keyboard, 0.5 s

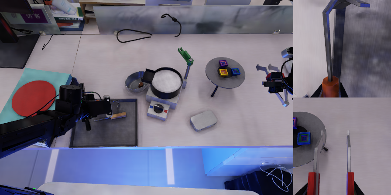R 407 513 368, 0 73 68, 100 -1 1, 44. L -199 679 380, 21 72 66, 11 65 -75, 16. Camera 722, 0 86 51, 100 0 0

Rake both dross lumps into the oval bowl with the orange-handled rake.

R> x2 L> d1 f9 s1 z13
